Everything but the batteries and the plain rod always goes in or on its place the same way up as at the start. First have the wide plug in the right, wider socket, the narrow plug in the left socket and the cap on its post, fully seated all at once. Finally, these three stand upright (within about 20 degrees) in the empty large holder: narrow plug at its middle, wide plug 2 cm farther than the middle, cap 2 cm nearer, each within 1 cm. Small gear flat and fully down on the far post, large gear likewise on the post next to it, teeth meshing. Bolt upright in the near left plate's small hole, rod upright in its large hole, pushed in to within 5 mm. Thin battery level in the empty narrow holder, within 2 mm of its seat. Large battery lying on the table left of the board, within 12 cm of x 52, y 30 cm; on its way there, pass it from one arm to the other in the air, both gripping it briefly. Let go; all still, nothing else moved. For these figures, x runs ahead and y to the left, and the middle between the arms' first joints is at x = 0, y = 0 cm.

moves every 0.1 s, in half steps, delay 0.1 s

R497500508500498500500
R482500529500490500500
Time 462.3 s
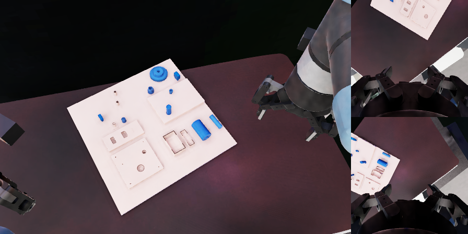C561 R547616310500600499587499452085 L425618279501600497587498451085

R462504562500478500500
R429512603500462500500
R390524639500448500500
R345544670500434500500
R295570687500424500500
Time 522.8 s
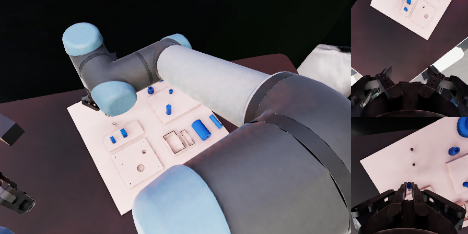C561 R449674350500600501598500518012 L425618279501600497587498451085

R506500465497432499490
R506502469498446501490
R503502477498460501490
R501502482500474500490
R501502487500486500490
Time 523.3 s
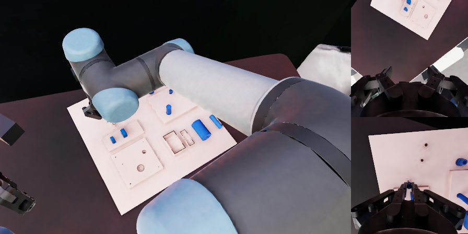C561 R450674346500600500587500549012 L425618279501600497587498451085

R500504489500492500490
R499504492
R499504494
R498504494
R498504494
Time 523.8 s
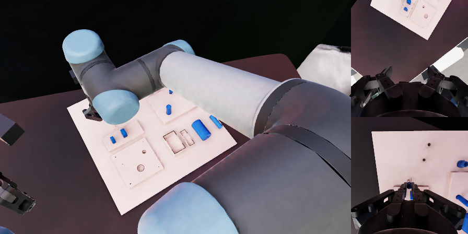C561 R450674345500600500585500553012 L425618279501600497587498451085

R498504494
R498504496
R498504496
R498504496
R500504496
R500504496
R500504496
R498504496
R499502498
hold
R499504498
R497508499
R498510501
R498512501
R500512500
R500514500
R500514500
R500514500
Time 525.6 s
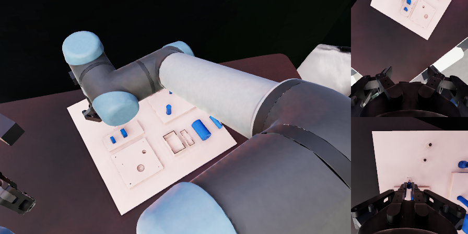C561 R450674345500600501585500553012 L425618279501600497587498451085

R500514500
R500516500
R500516500
R500514500
R500514500
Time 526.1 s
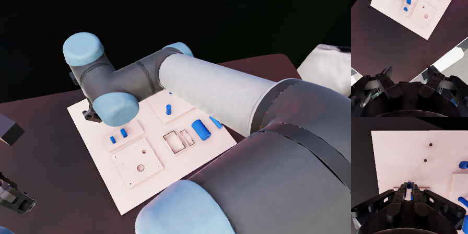C561 R450675345500600501585500553012 L425618279501600497587498451085

R500512500
R500512500
R500512500
R500512500
R500512500
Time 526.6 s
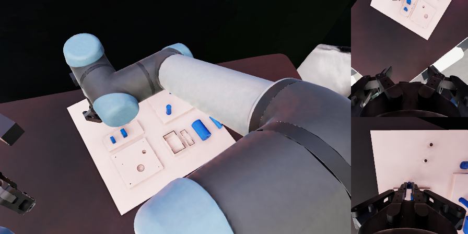C561 R450676345500600501585500553012 L425618279501600497587498451085

R500512500
R500512500
R500510500
R500508500
R500506500
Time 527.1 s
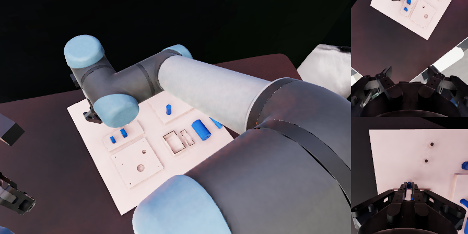C561 R450677346500600500585500553012 L425618279501600497587498451085

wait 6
R500500500
hold
hold
R500502500
R500504500
R500506500
R500506500
R502504499
hold
R501502497
hold
hold
hold
hold
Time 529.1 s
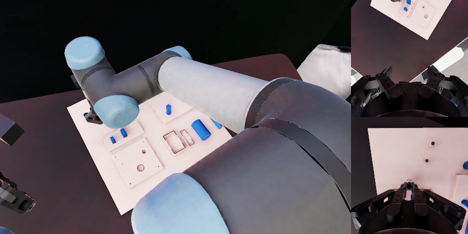C561 R450679345500600500585500553012 L425618279501600497587498451085

hold
R500498500500500500514
R500498500500500500510
R500496500500500500510
R500496500500500500510
R500496500500500500508
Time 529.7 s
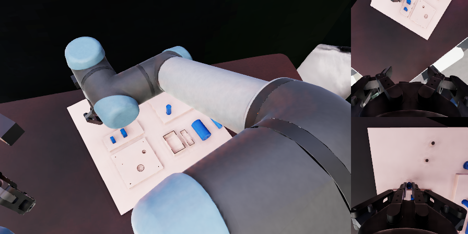C561 R450679345500600500585500553019 L425618279501600497587498451085

hold
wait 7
R499492503
R499484503
R499486503
R499488503
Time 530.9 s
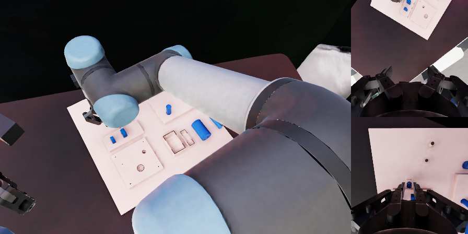C561 R450678345500600500585500553022 L425618279501600497587498451085

R500492500
R500496500
hold
hold
hold
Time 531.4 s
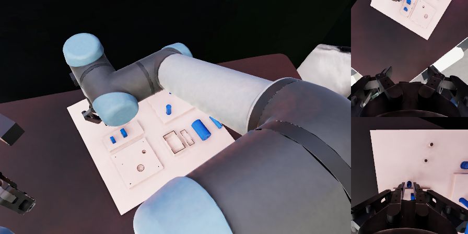C561 R450676345500600500585500553022 L425618279501600497587498451085

hold
R500502500500500500478
R500502500500500500478
R500502500500500500478
hold
R500500500500500500487
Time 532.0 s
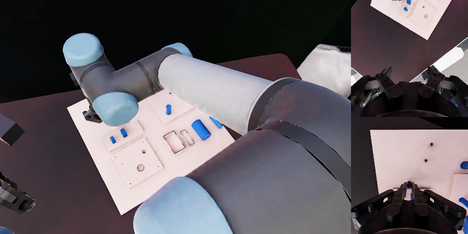C561 R450676345500600500585500553008 L425618279501600497587498451085

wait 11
R499498503
R499494503
R499482503
R499470503
R499466503
R500472500
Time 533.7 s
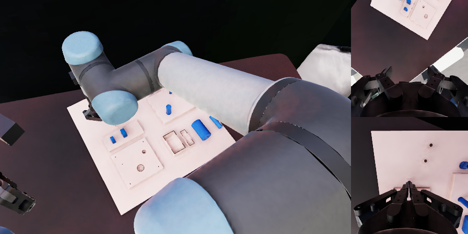C561 R449675346500600500585500553003 L425618279501600497587498451085

R500480500
R500488500
R500494500
R500496500
hold
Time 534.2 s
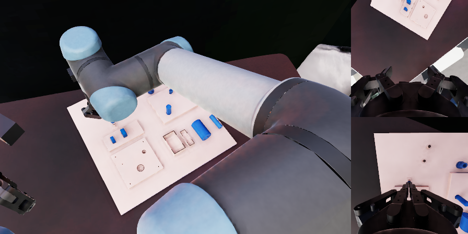C561 R449672346500600500585500553003 L425618279501600497587498451085

hold
R514496498
R553492492
R609490479
R666488461
R712492437
R735498414
R686502426
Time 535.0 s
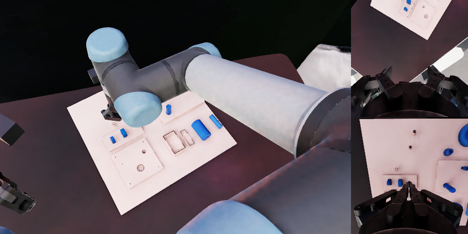C561 R467670342500600500584500554003 L425618279501600497587498451085

R677508415
R653512414
R624514424
R588512442
R554510464
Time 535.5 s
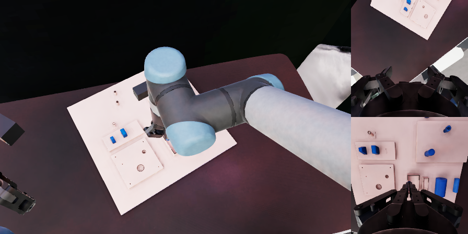C561 R492670330500600500584500554003 L425618279501600497587498451085

R530508478
R515506489
R508504494
R506504498
R506504498
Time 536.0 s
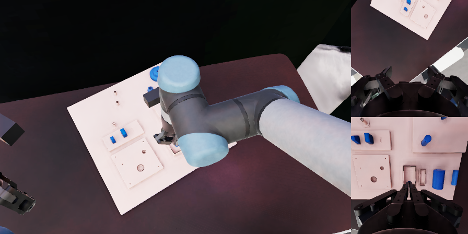C561 R497671327500600500584500554003 L425618279501600497587498451085

R504504498
R504504498
R504504498
R504504498
R504504498
R504504498
R501504497
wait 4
R499506498
R499512498
R499514498
R499516498
R499518498
R499518498
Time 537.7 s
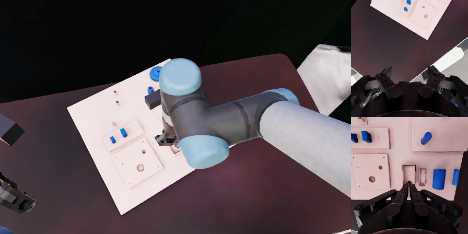C561 R498673326500600500585500553003 L425618279501600497587498451085

R499518498
R499518498
R499518498
R499516498
R499514498
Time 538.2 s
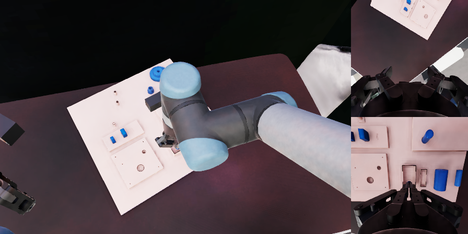C561 R498675326500600500585500553003 L425618279501600497587498451085

R500514500
R500512500
R500512500
R500510500
R499510498
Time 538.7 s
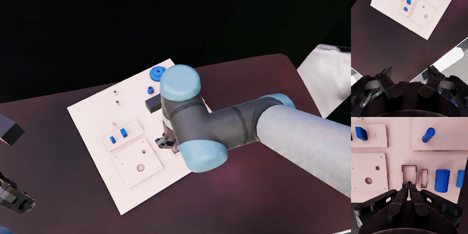C561 R498677326500600500585500553003 L425618279501600497587498451085

R500510500
R500510500
R498510501
R498510501
R500510500
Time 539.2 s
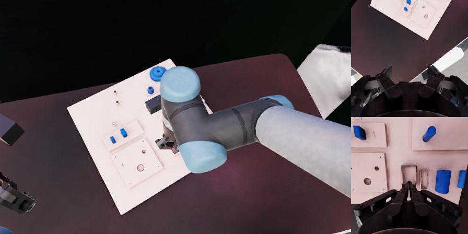C561 R498678326500600500585500553003 L425618279501600497587498451085

R500508500
R499508498
R499506498
R499506498
R500502500
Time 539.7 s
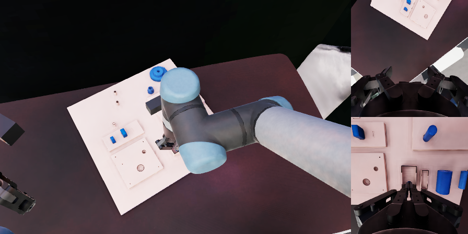C561 R498679326500600500585500553003 L425618279501600497587498451085

hold
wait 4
R499502498500500500514
R499500498500500500508
R499500498500500500508
R500500500500500500508
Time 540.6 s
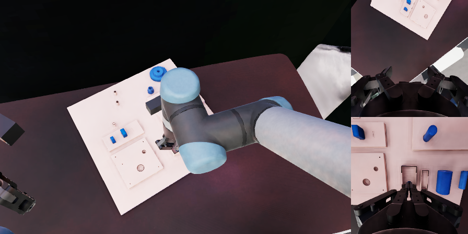C561 R498679326500600500585500553006 L425618279501600497587498451085

hold
hold
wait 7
R500494500
R500486500
R500480500
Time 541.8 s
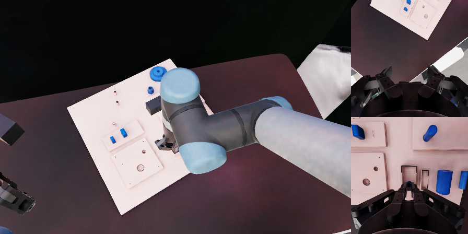C561 R498679326500600500585500553011 L425618279501600497587498451085

R500474500
R499476503500500500511
R499480503500500500511
R499484503500500500511
R499488503500500500511
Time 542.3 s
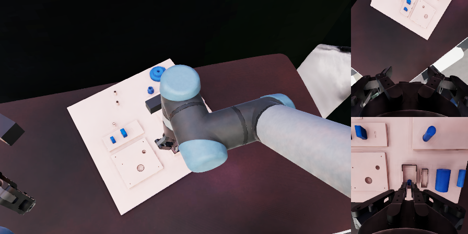C561 R498677326500600499585500553014 L425618279501600497587498451085

R499490503502500499505
R498492505
R498494505
R498494505
R497494503
R497494503
R497494503
R499494503
R500494504
R500494504
R500496504
R499496503
R499496503
R499496503
R499496503
R481494511
R432490525
R363488542
